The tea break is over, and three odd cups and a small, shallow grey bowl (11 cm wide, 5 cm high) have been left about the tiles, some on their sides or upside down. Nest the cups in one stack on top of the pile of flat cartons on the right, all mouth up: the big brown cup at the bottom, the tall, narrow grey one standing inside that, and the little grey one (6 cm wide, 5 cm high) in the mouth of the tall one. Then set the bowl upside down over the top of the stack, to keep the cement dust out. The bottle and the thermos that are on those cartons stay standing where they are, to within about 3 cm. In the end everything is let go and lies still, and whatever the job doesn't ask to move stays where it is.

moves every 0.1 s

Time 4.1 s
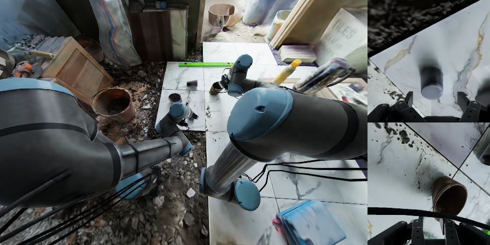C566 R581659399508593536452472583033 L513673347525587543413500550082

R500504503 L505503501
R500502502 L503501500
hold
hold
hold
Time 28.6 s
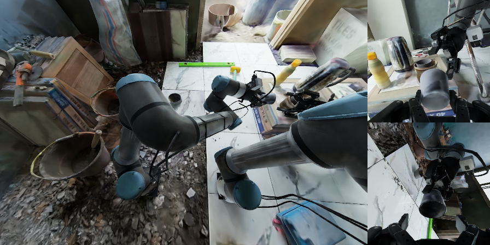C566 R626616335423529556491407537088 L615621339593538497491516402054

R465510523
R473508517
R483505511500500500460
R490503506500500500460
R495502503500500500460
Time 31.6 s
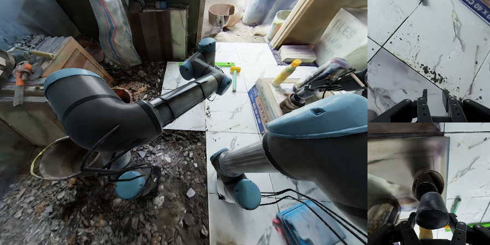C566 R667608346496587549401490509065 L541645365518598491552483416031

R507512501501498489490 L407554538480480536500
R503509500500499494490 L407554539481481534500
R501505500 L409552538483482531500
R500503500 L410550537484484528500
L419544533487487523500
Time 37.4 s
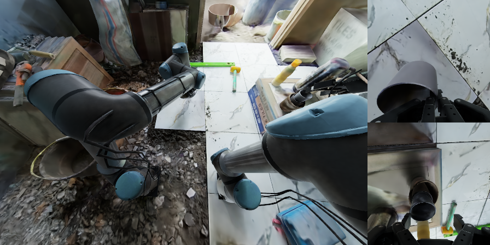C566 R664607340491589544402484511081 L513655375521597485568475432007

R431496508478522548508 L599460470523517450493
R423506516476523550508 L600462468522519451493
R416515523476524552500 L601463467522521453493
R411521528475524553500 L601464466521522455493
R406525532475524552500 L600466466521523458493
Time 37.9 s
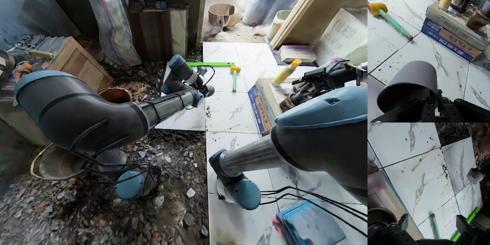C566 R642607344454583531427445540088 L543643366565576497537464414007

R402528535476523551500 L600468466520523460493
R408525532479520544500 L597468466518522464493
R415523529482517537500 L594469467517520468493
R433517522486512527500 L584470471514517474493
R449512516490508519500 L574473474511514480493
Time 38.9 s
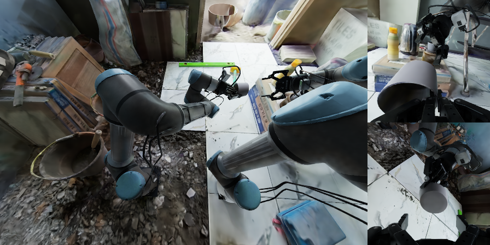C566 R608616357421555529478431569088 L587627351592535486493481402007

R498502500 L505500499
R499502500 L503501500
L502502501
L501502501
hold
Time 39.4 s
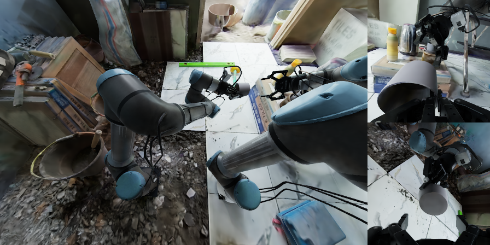C566 R607616357421554529478432570088 L588627351593535486493481402007

hold
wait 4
R494502502
R488505504499501500500
R473512508496503502500
R459518512494505503500
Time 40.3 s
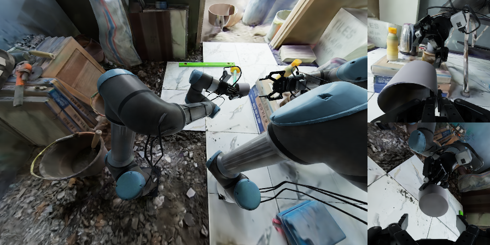C566 R605618357421554529479432571088 L588627351593535486493481402007

R456521514494505503500
R456522514495504503500
R465519511497503502500
R473514509
R483509505499501500460
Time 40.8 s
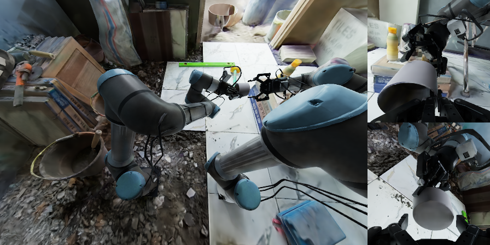C566 R593624361421553529484435575088 L588627351592535486493481402007

R490504503500500500460
R495501501500500500460
R498500501
R499499500500500500460
R499499500500500500460
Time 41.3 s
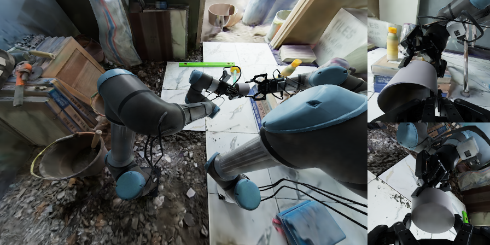C566 R592625362421553529484435575078 L588628351592535486493481402007

R499499500500500500460 L500499500500500500516
L499499500500500500516
L498499500500500500516
L498499500500500499516
R505497499500500498490 L492497501500500500508
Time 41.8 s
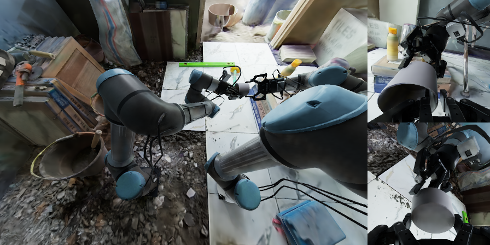C566 R592625362421553529484436575078 L588627351593535486493481402023

R511495497 L487496502
R526487494500500492490 L470489504
R541479491500500487490 L455484506
R560467486500500478490 L444480507
R574456483499500471490 L437477508
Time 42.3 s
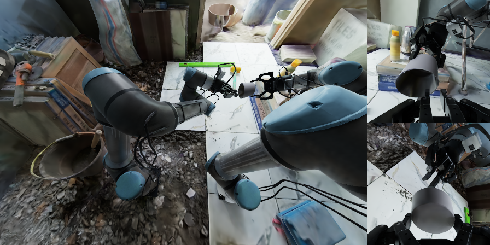C566 R600621360426561529477438575078 L578623352593535486493481402023

R585447480499500464490 L445481507
R591441478499500458490 L455484506
R595437477498500453490 L470490504
R597435477498501450490 L482494502
R598437477498501446490 L490498501
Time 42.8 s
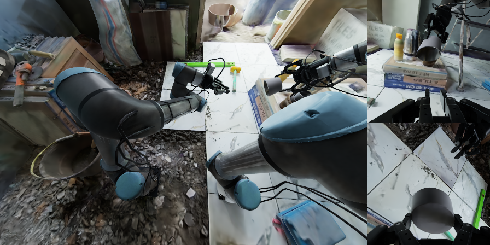C566 R626605353459587526453455576078 L566619354593535486493481402023

R599438477499501443490 L495499500
R596448478499501441490 L498501500
R592456479499501441490
R580476482499501445490
R568494484499501450490
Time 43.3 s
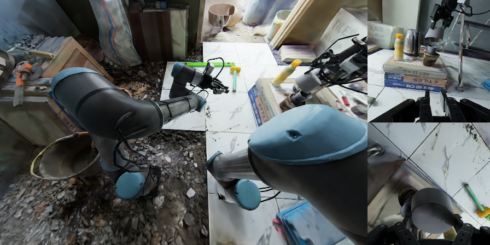C566 R654592346515596524437491577078 L565618354593535486493481402023

R551516488499500460490
R536533491499500468490
R522536494499500478490
R512534496499500486490
R506524498500500492490
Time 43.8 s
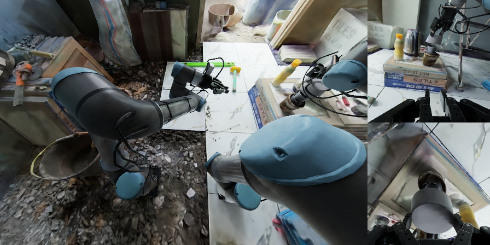C566 R665599343544587523437512577078 L565618354593535486493481402023

R503515499500500496490
R501508499
R501504500
hold
hold
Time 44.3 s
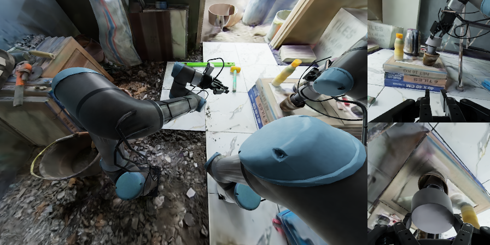C566 R665602343546586523437513577078 L565619354592535486493481402023

hold
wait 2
R501505499501499502490
R503510499502498503490
R506521500502498503490
R509529501502499502490
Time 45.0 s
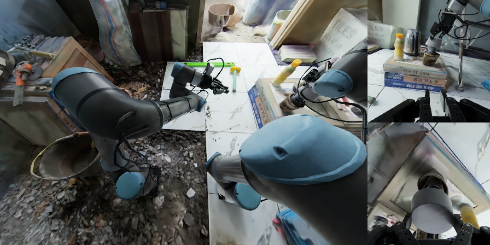C566 R666604343545586524436512576078 L565619354592535486493481402023

R509532502
R509533503
R508528503
R507524502
R505518502
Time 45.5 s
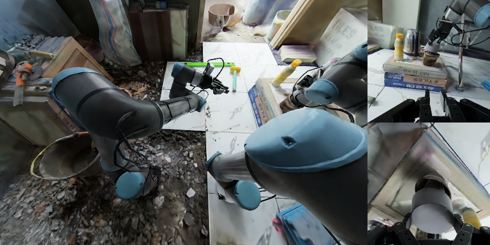C566 R668613344544586525436511576078 L565619354592535486493481402023

R504513501
R503509501
R502506500
R501503500
R501502500
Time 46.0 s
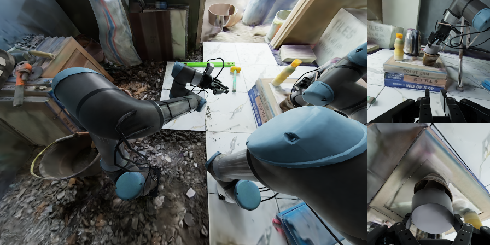C566 R669616344544586525436511576078 L565619354593535486493481402023

hold
hold
R500500499500500501514
R500499499500500501509
R499499499500500501509
R499498499500500500509
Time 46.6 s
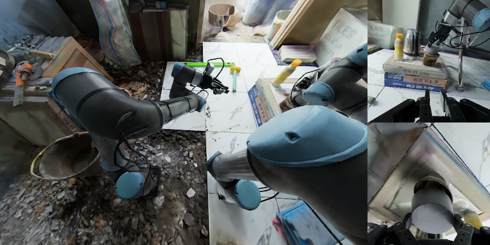C566 R669616344544586525436510576083 L565619354593535486493481402023

R496492498500500500508
R494486497
R485469492
R478454487
R472443484
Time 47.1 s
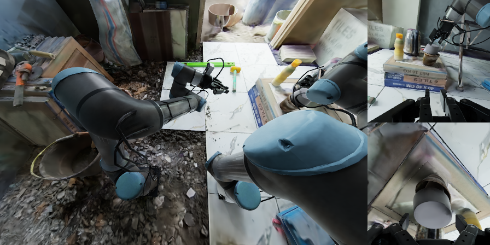C566 R667612343543586525436510576086 L565619354593535486493481402023

R469437482
R473445484
R477454487
R484469491
R490480495
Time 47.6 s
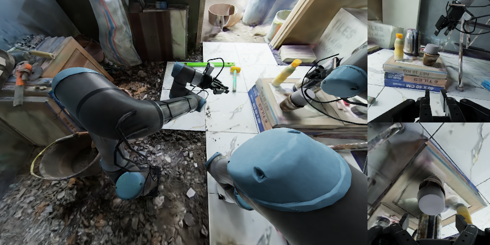C566 R659596338543586525436510576086 L565619354593535486493481402023

R494488497
R497493499
R498495499
R499497500
R499497500
